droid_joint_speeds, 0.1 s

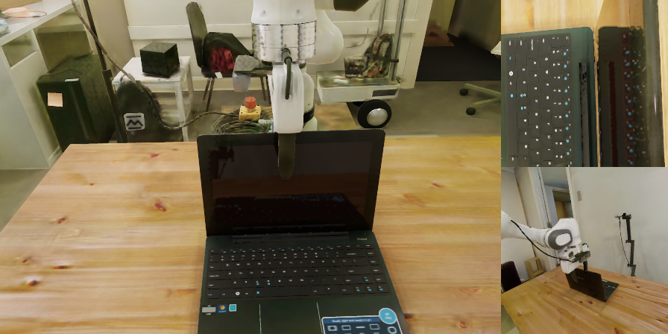R joints -21 -2 12 -116 2 121 126, 573 -89 164, 13 0 -99, -99 2 -13, 79. Camera 1073 -139 500, -82 -1 -57, 1 100 -3

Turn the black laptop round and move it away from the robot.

[0.00, -0.06, 0.00, 0.07, 0.01, -0.13, -0.01, 0.00]
